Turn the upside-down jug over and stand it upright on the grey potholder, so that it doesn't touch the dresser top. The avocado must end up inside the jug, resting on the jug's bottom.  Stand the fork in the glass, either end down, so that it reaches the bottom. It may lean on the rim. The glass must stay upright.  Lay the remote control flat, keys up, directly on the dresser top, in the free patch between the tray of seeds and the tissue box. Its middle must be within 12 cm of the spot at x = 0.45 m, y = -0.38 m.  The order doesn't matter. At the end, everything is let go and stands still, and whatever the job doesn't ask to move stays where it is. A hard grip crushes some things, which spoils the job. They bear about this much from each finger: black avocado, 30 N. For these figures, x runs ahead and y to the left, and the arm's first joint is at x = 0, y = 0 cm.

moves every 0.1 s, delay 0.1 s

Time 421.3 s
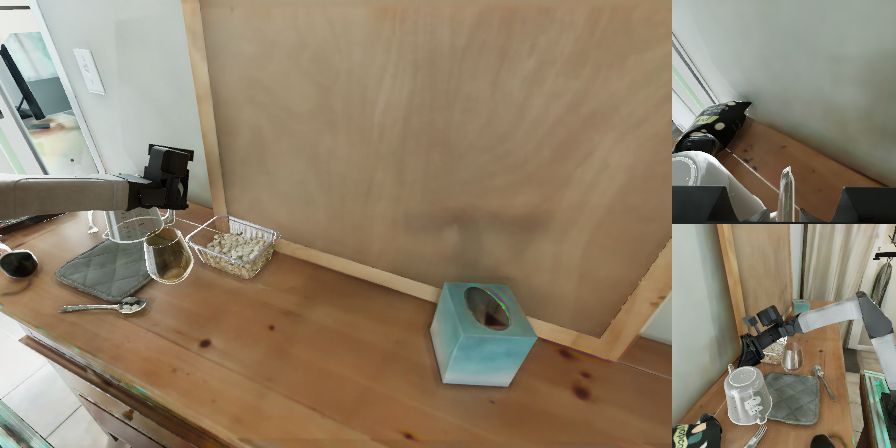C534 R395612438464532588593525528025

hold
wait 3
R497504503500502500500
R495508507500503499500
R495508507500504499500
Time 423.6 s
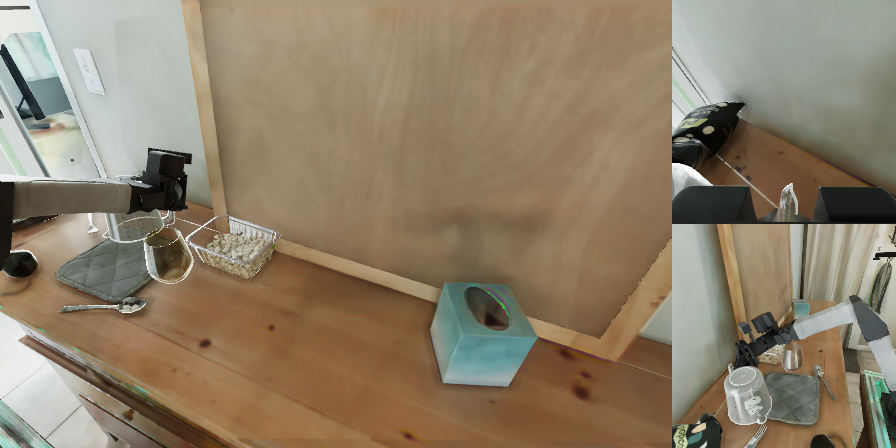C534 R392616444467532589594524526010

R500503498499500500490
R500504498499500500490
R500504498499500500490
R500503498
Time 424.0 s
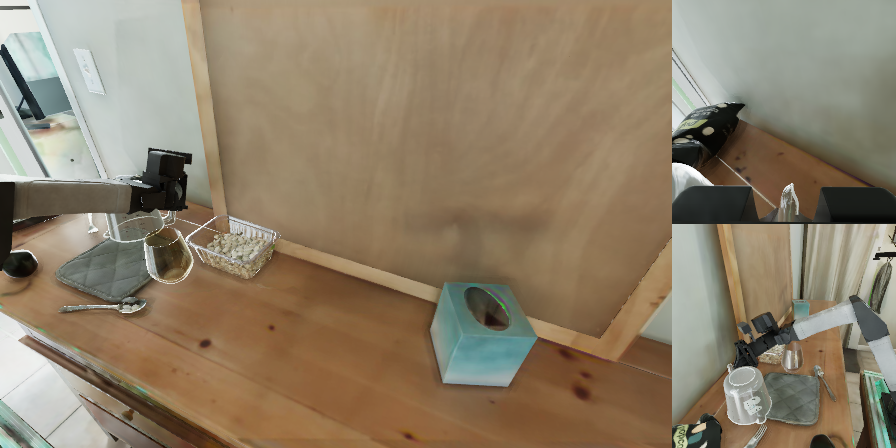C534 R392616444467532589594524526010

R500503498
R500503498
R500503498
R500503498
R500503498
R500503498
R500503498
R500503498
R500503498
R500503498
R500503498
R500503498
R500503498
R499503498
R499502498
R499502498
R499502498
R499502498
R499501499
R499485498
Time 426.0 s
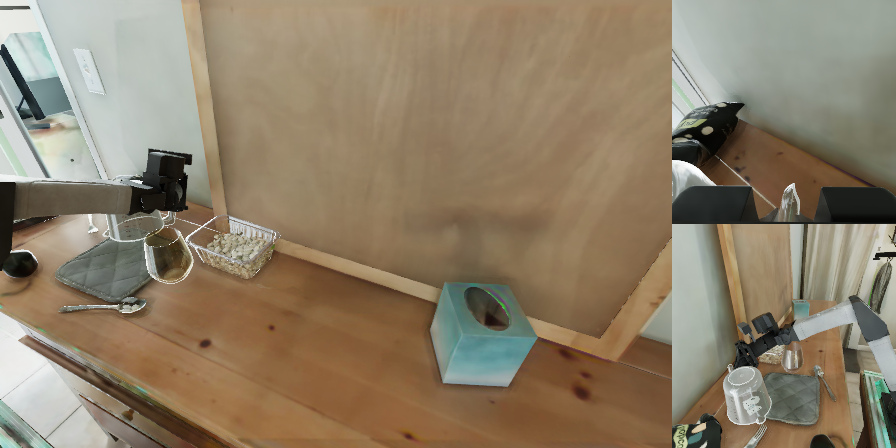C534 R392617444467531589594523526010

R499469497
R497456492497502503491
R496443490498504505490
R494443486497508508491
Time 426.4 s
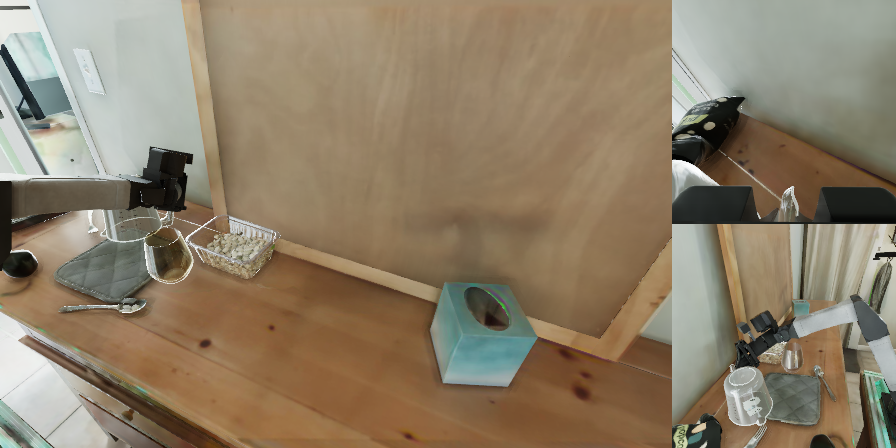C534 R391617441467538586593528523010

R492444484497512511491
R491447483497516513491
R489451482497517514492
R487458480496518515492
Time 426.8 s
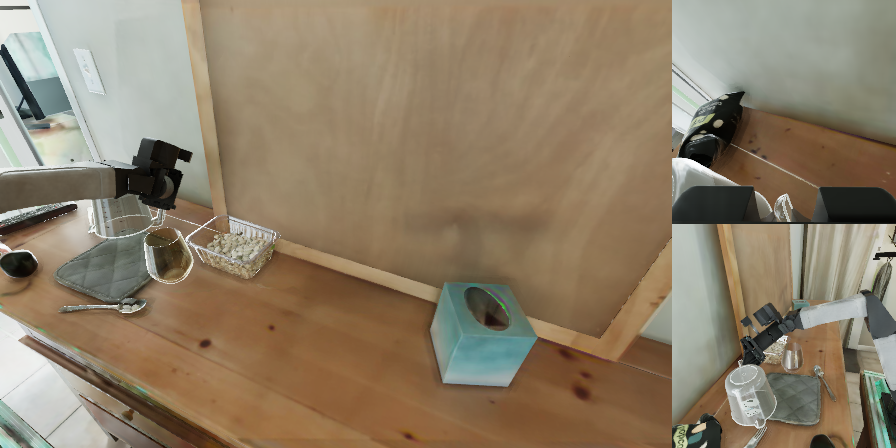C534 R389612434472547584592539508009

R486462480496518516492
R487464480496519516492
R487463481496520516492
R487461481496520515492
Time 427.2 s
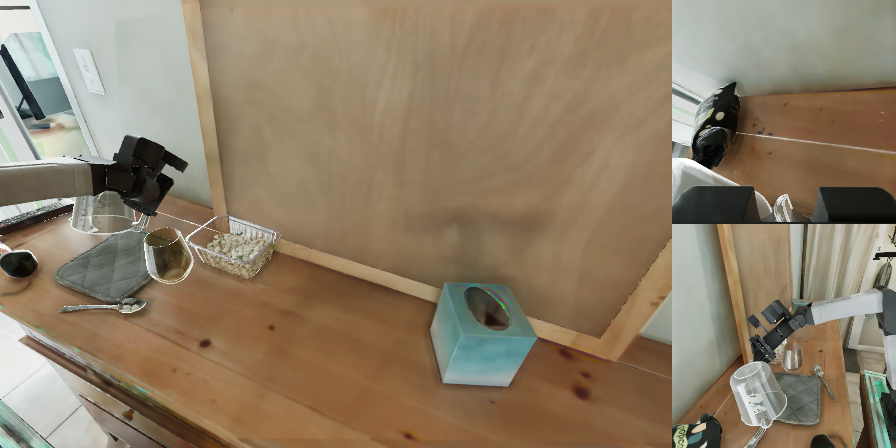C534 R385610424479557579585551485009

R487461481497520515492
R487462480497520515492
R487465479497521515492
R488467479496521515492
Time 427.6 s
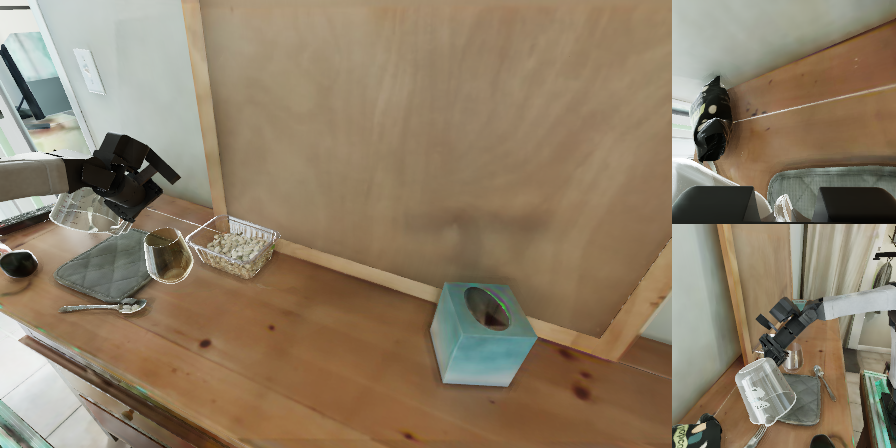C534 R381608415485565574574557465009

R488469480496521515492
R488470481497521515492
R489472481497521515492
R489473481497521515492
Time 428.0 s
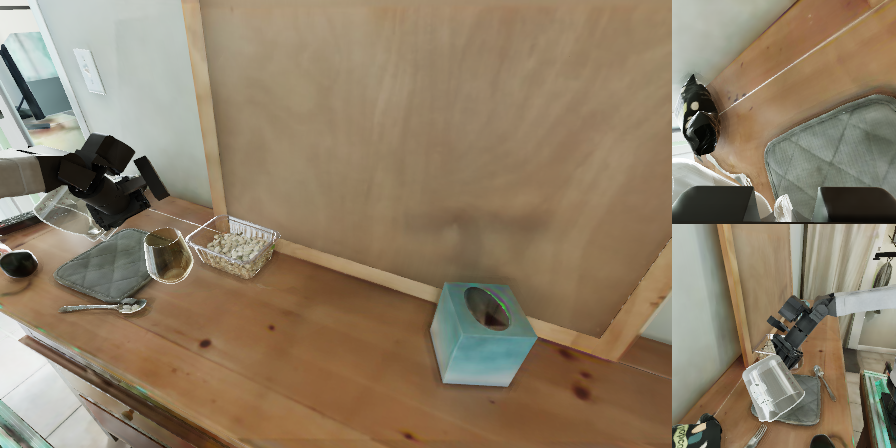C534 R377607405489575566558559443009

R490473482497521515492
R491475483497521515492
R492477484497521516492
R494479486497521516492
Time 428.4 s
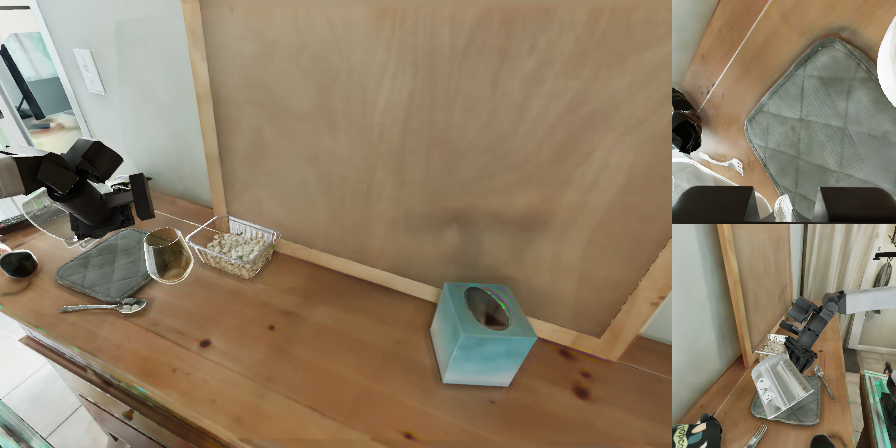C534 R373607394489583554535554423009

R495481487497521516492
R499483488498521516492
R500484489498521516492
R500485491498521516492
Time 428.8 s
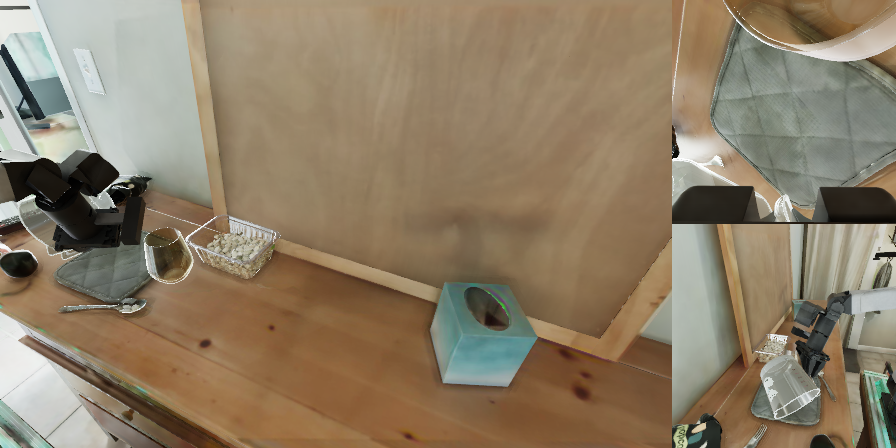C534 R370609385485590542512544411009

R499486494499520517492
R500488497499519517492
R502490498499518518492
R503494503501516515492
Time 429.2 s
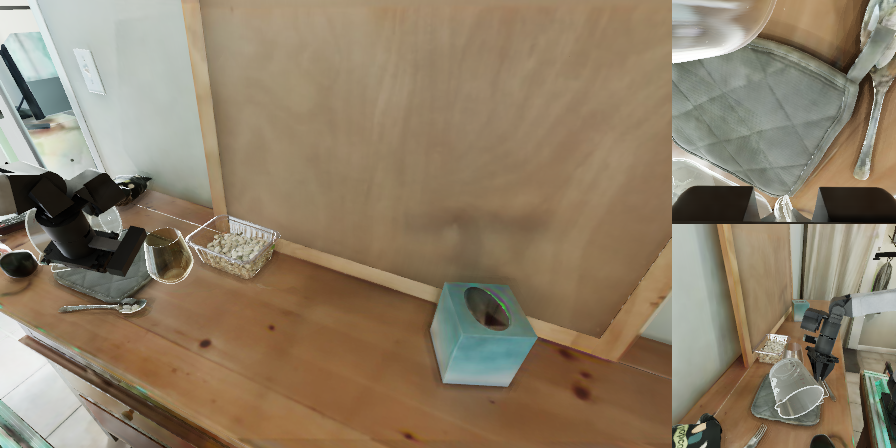C534 R370613377478592531490529405009

R504497508503513512492
R504499512505510509492
R506495517508508506492
R507495520510507503492
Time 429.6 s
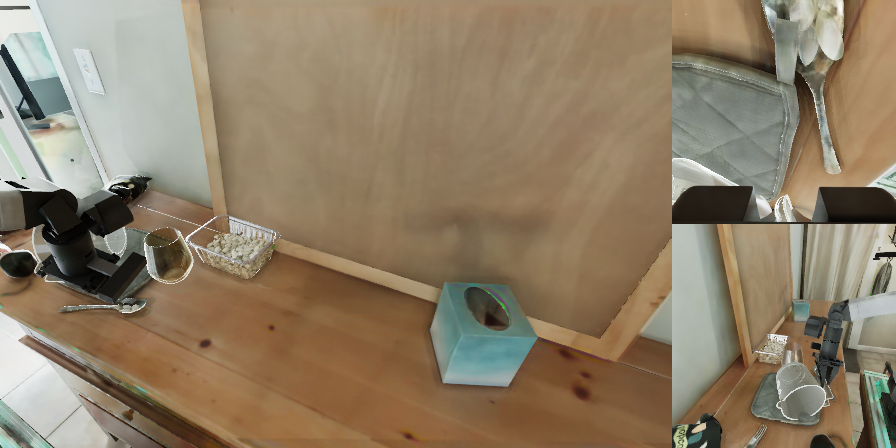C534 R369617373469592525476518405009

R509497522510505501492
R510498522510504499492
R512497523511504498492
R512498523511504497492
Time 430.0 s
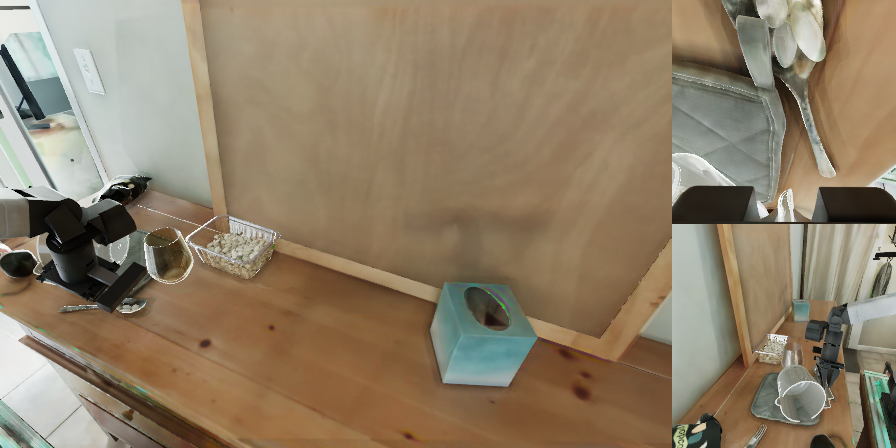C534 R368619372465590525473516405009

R512500523510504497492
R513499522509504496492
R514497521509504495492
R514496521508504495492
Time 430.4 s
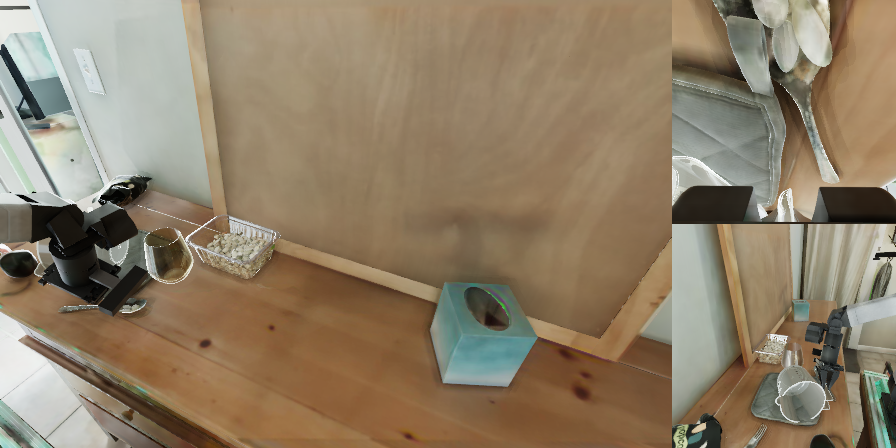C534 R368620373464589526473517405009

R514496520508504495492
R514496520508504495492
R514496520508504495492
R513496519508504495492
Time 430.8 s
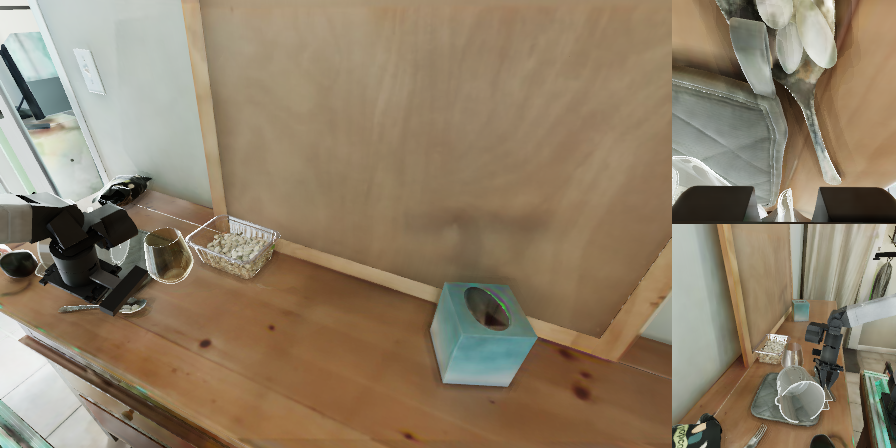C534 R368620373464589528472518406009

R512496517507503496492
R509495513505502497492
R506496509504501498492
R504495505503500499492
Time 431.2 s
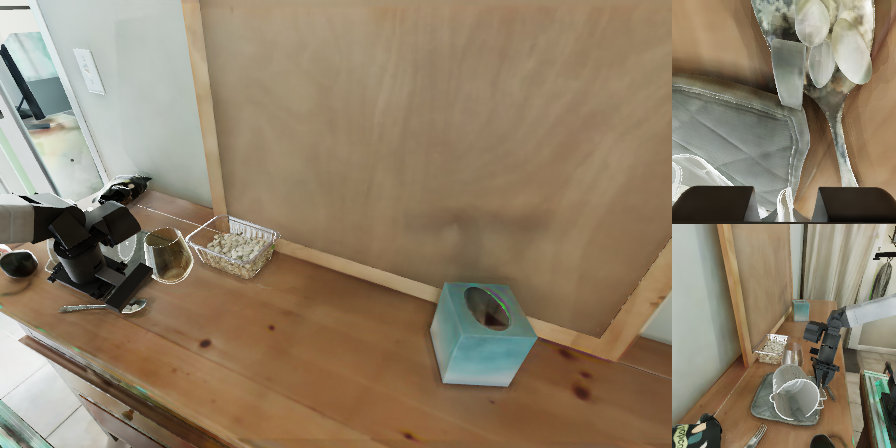C534 R371621377468589532470522407008

R502495504
R501495502
R499495502
R498496501
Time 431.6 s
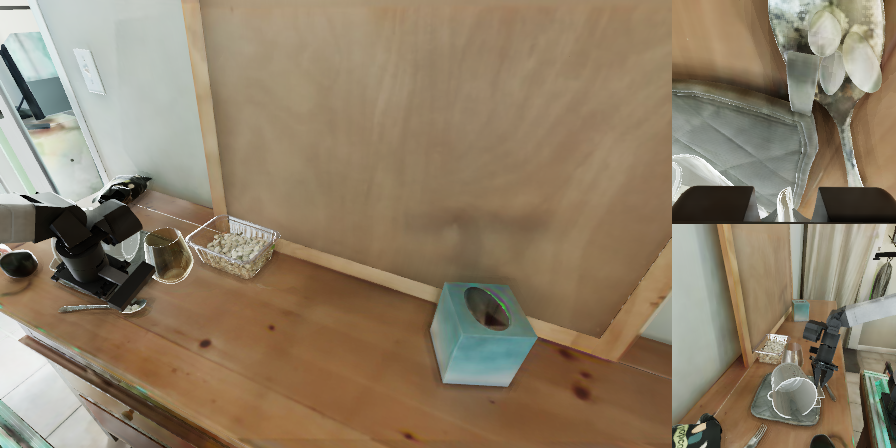C534 R372621378469589533470524408008

R497497500
R497498499
R497498499
R497498499
R497498499
R497498499
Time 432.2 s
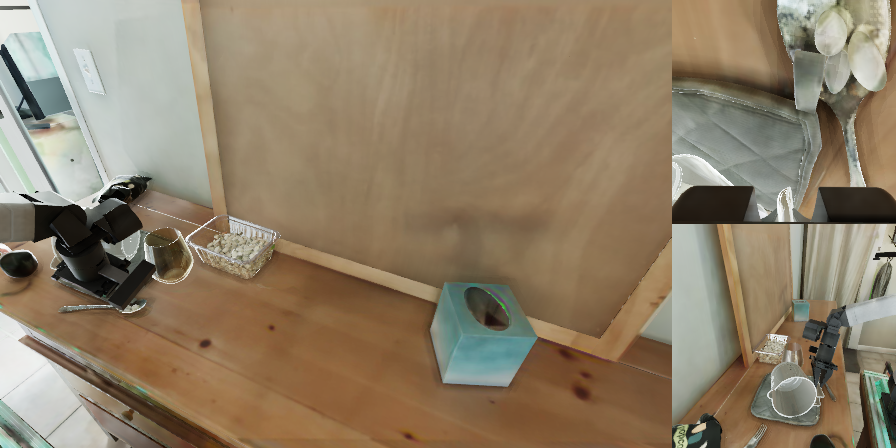C534 R372620378469589534470524408008

R498498499
R498499499
hold
hold
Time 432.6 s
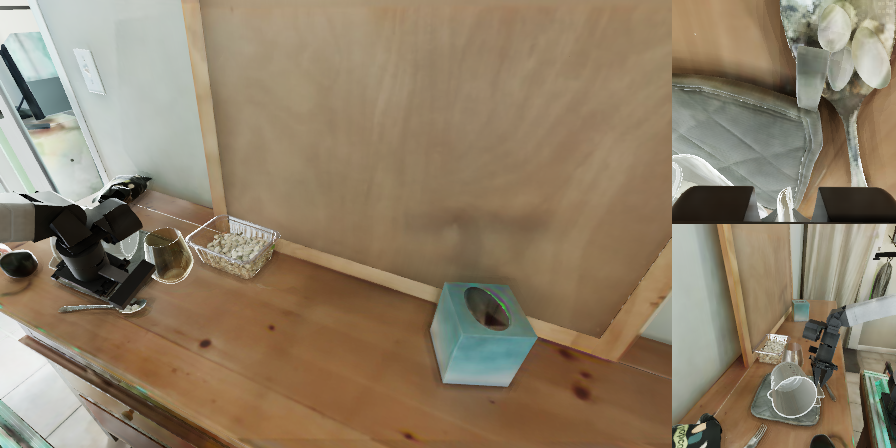C534 R372620378469589534470525408008

hold
R499499499499500500516
R500499499500500500516
R500499500500500499515
hold
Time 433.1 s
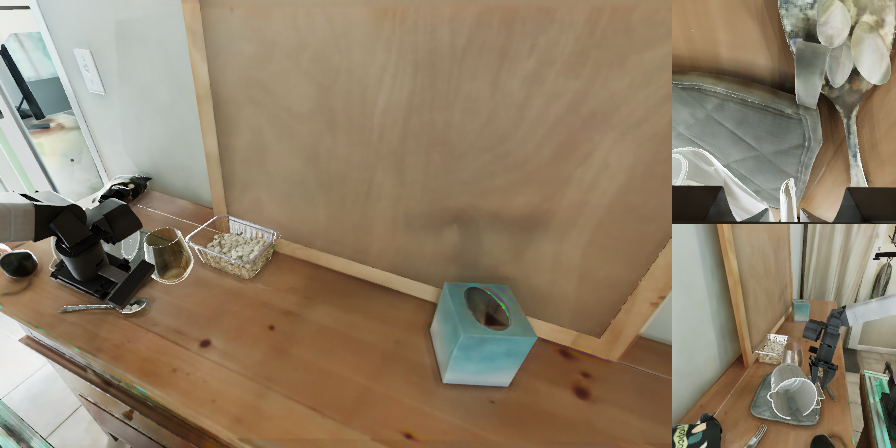C534 R371619378468588534470525408026

hold
hold
R502501500
R506489491499500497500
R510476483499498495500
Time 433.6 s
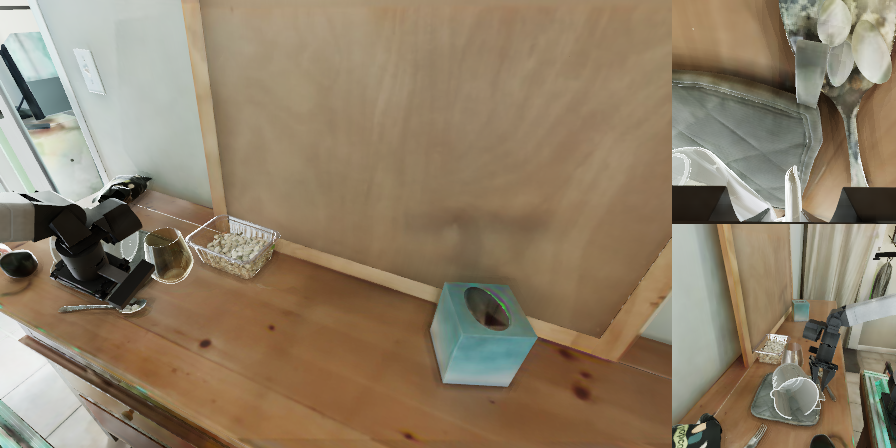C534 R371619378468588534470525408024

R506475480500494489500
R501482478500490483500
R493493478497486480500
R490500480494484478500
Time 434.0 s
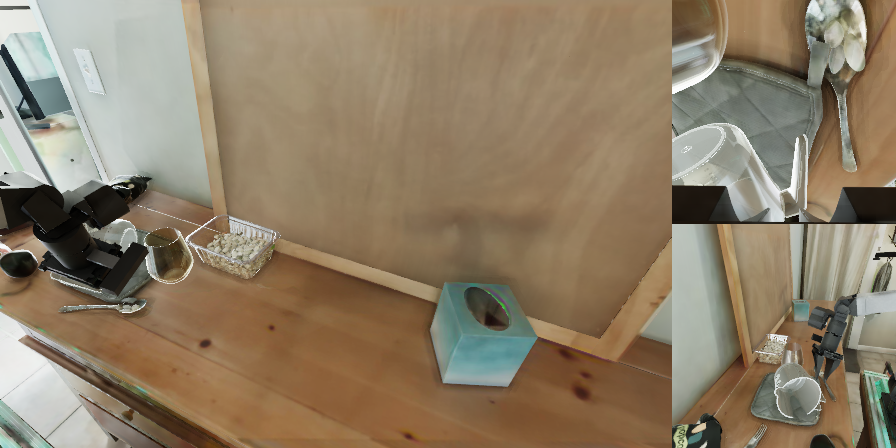C534 R373610374477590537479532408024

R492500485494484477500
R495499486495485476500
R496498488495486476500
R497497489495486475500
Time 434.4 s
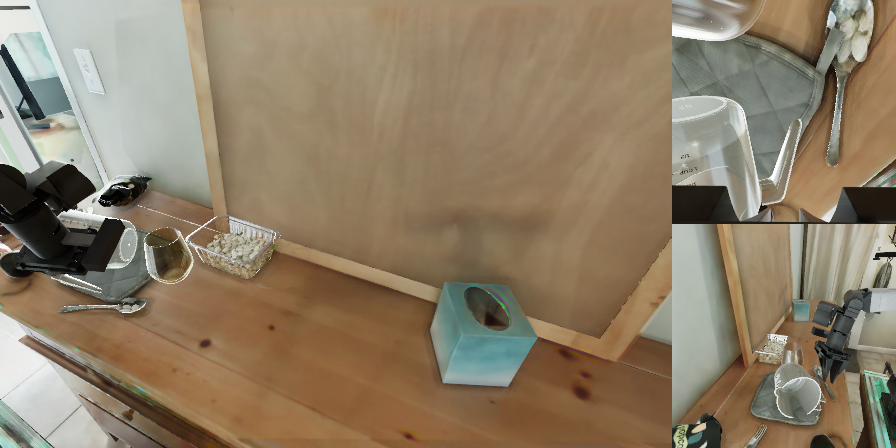C534 R368609370492594532503532405024

R497497492495486475500
R498497493494487475500
R498497494494487475500
R498496495494487475500
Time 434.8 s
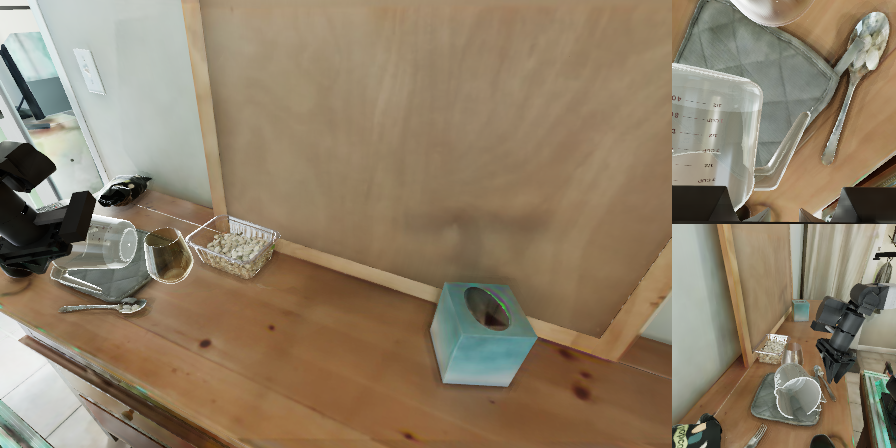C534 R364606369509595531527528408024

R499497497494487475500
R499498499493488474500
R500499502492488474511
R500500503492488474511
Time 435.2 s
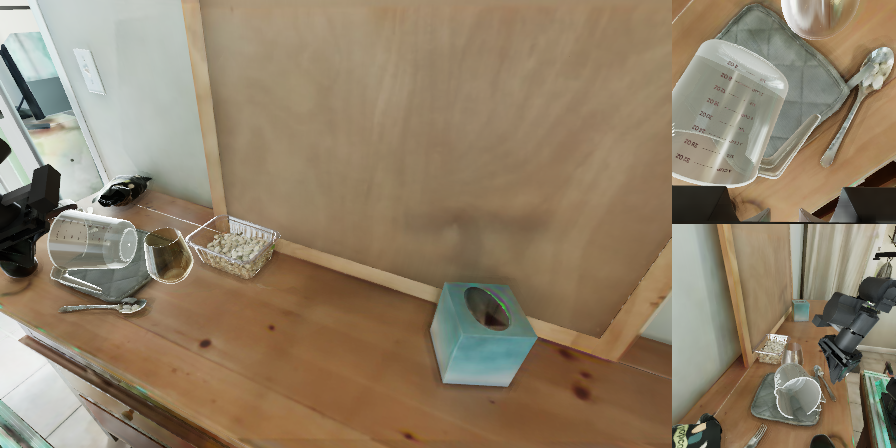C534 R360603368523591533545520413024

R501500504492488473509
R501499504492487473500
R501498506492487473500
R501497508493487473500
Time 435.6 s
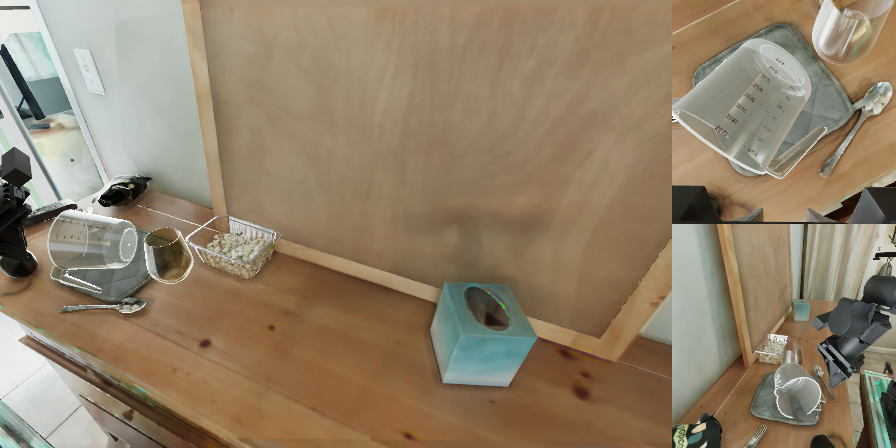C534 R357601370540584535563502422037

R501497509493487472500
R500497510493486472500
R500497511493486472500
R500496512494486472500
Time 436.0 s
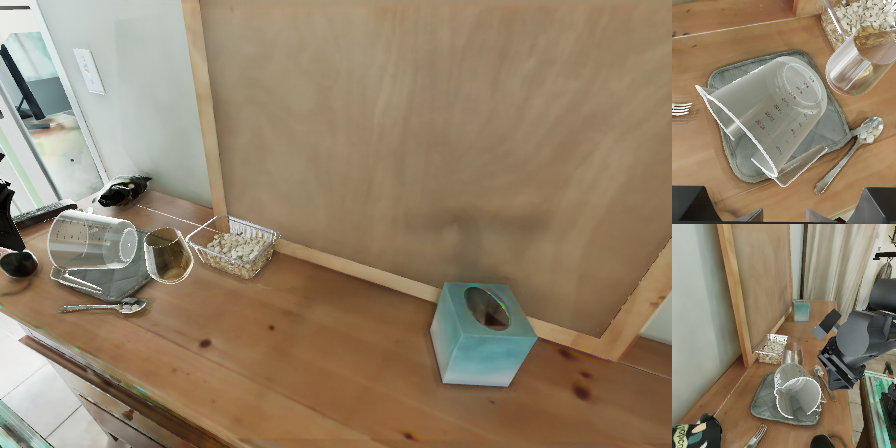C534 R354600373553575540573483433037

R500496514494486472500
R500496515495486471500
R500496517495486471500
R500496518495485471500
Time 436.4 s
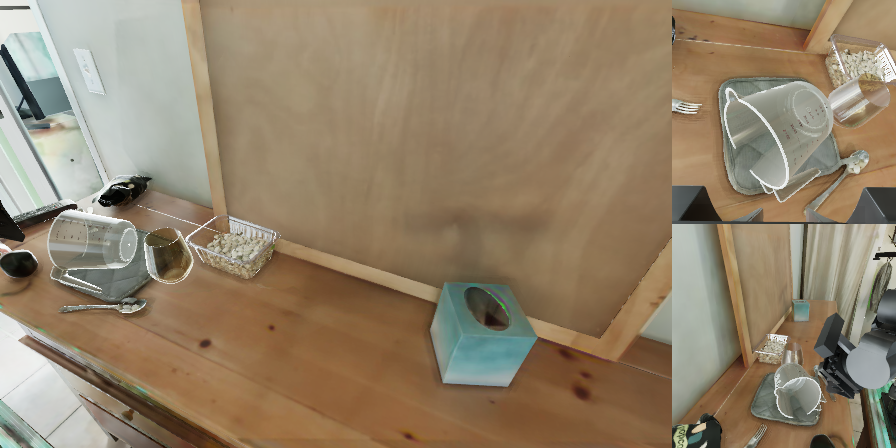C534 R353598376563562546576463446037

R499496520495486472500
R498496522496486472500
R498499523496486471500
R497501523496486471500
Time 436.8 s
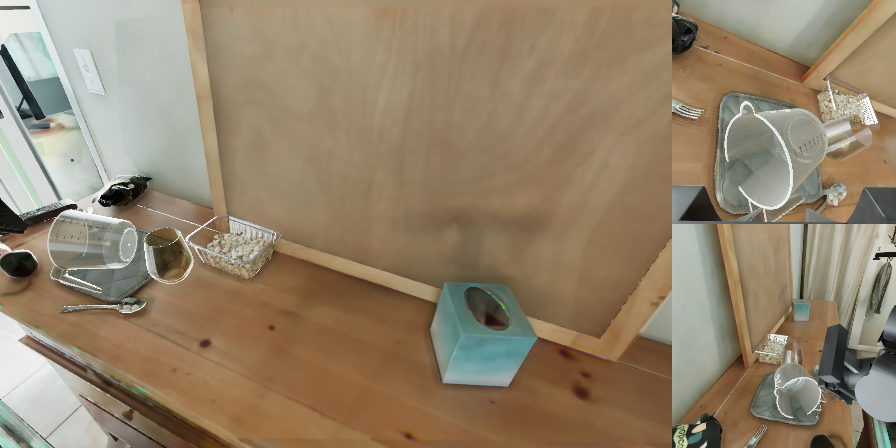C534 R353596380569547555571443459037

R498503522496486470500
R498504523496487470500
R498504524496487470500
R499500524498488471500
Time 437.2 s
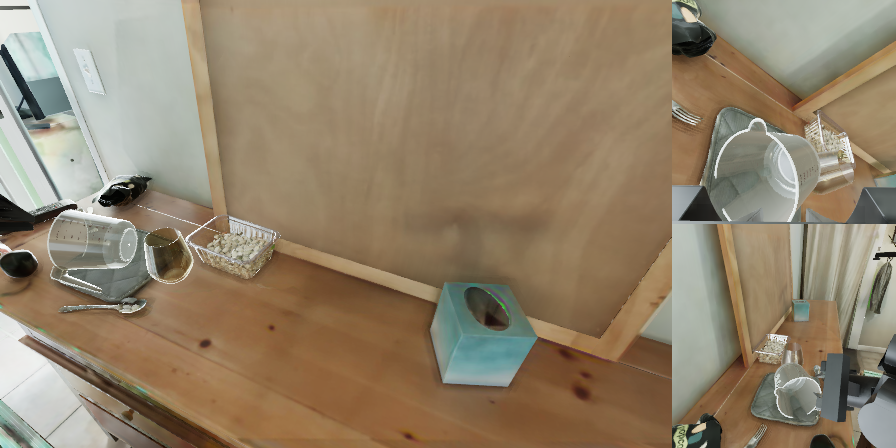C534 R354597386571531563558424472037

R499495522499489473500
R499490520501491477500
R498488518503493481500
R499489516503495483500
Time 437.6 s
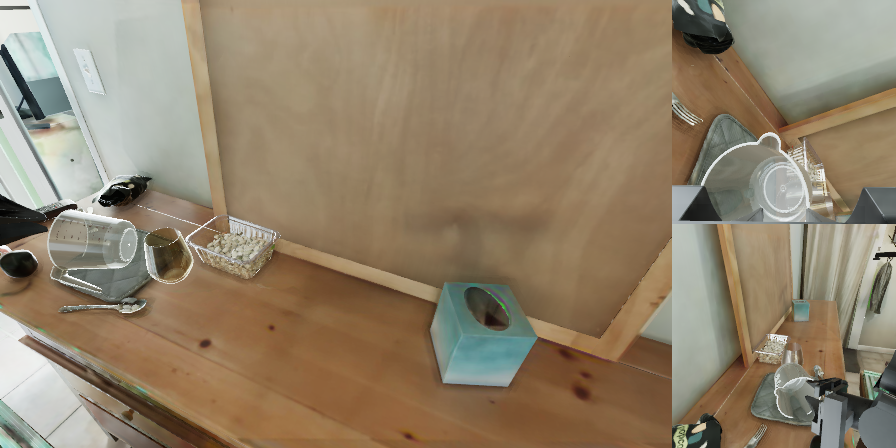C534 R355600391568517571539409484037

R500491514502495484500
R501491512502496485500
R502493510502497487500
R503496507501498491500
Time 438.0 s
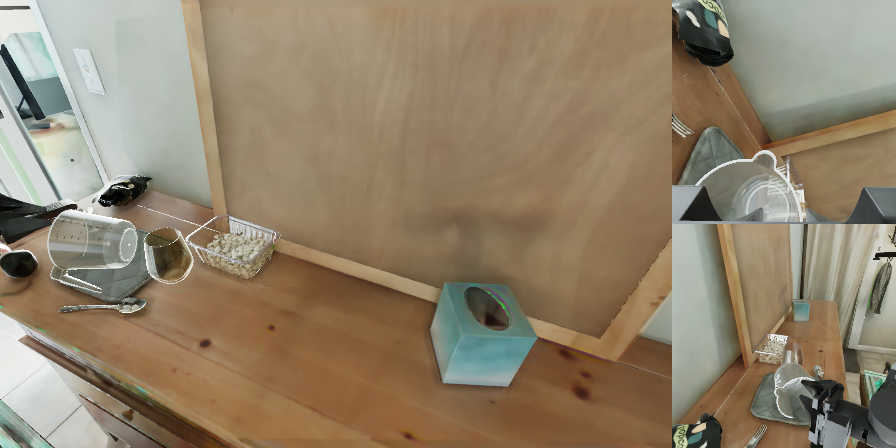C534 R354597395565505576526404485037

R502501505500499494500
R501505504499499496500
R501510503498500497500
R501513503497500497500
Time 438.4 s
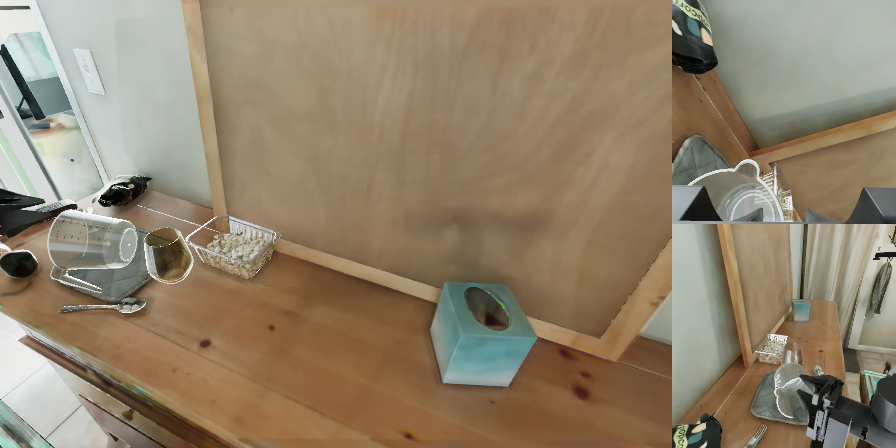C534 R355594396564500577522404482037

R502515502496500497500
R502514502496500497500
R501508501
R500503501
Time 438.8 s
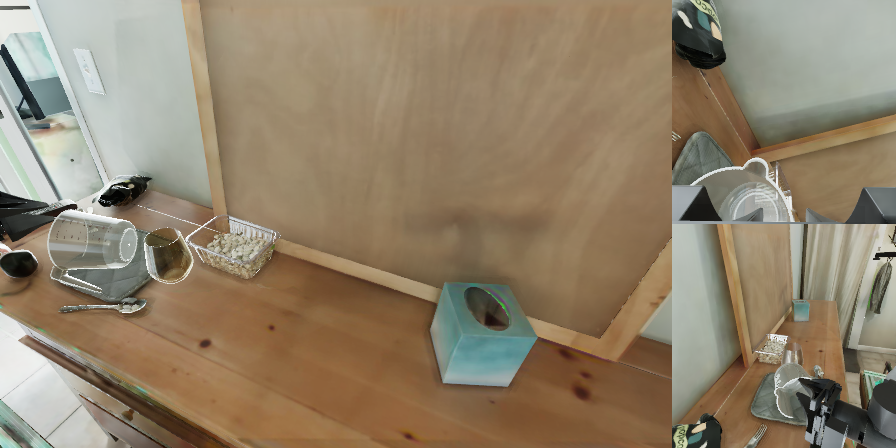C534 R355597396564501577519403485037

hold
hold
hold
hold
